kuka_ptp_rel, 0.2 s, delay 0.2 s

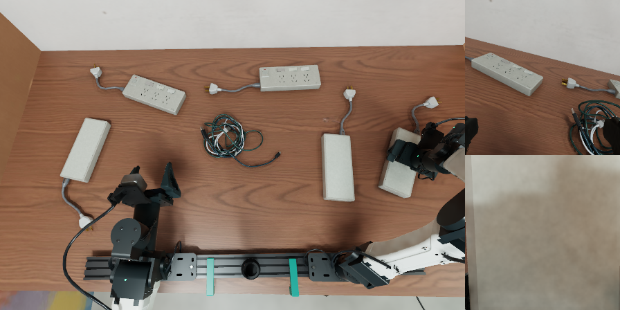R joints -40 110 59 -17 -10 -13, 317 -490 24, 39 -12 -91, -41 -91 -6, 92. L joints -5 2 3 -8 -5 -15, 239 250 187, 99 2 -13, 5 -97 23, 92. Camera 75 31 788, 32 3 -95, 0 -100 -3

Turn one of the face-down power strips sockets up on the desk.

R: PTP_REL {A1 0.01, A2 -2.29, A3 -0.23, A4 0.11, A5 0.09, A6 -0.01}
R: GRIP(73.5)
L: PTP_REL {A1 -1.61, A2 15.57, A3 1.77, A4 11.62, A5 2.12, A6 -4.65}
